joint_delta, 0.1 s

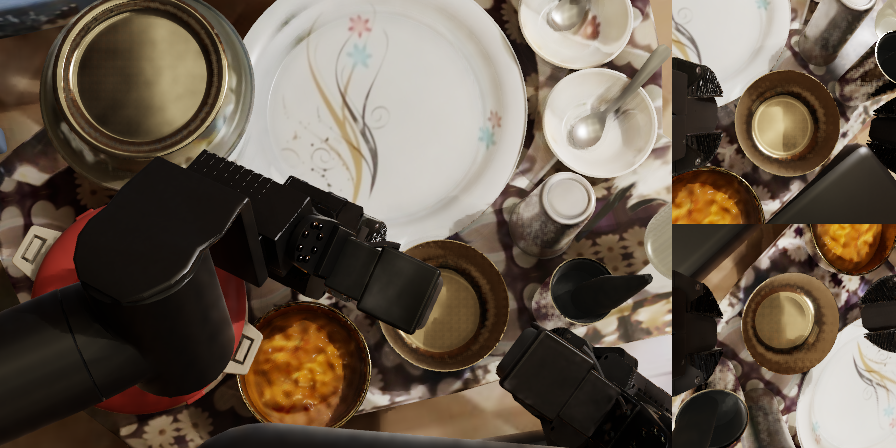R joints 36 -32 26 -142 15 66 9, 196 -164 77, 42 17 -89, 69 -70 19, 0. L joints -40 32 -81 -107 -26 33 -59, 310 -25 81, 0 -35 -94, -81 55 -20, 0. Camera 154 23 951, 22 -3 -98, -16 -99 0

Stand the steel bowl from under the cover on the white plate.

L496496496506498497496500
